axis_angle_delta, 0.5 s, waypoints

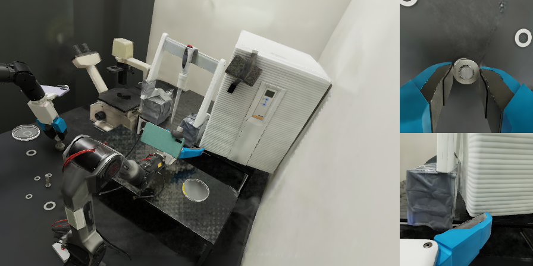R 517 -300 213, 100 -5 -6, -5 -100 1, 157. L 319 194 74, 33 -2 -94, 31 -94 13, 31. Camera -242 -525 782, 82 19 -54, 38 -88 27

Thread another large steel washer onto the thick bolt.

right position: 0.0 0.0 0.1; rotation: -0.37 -0.92 0.10 0.1
left position: -0.2 -0.2 -0.5; rotation: -0.16 0.98 -0.11 1.1; gripper: 2.1
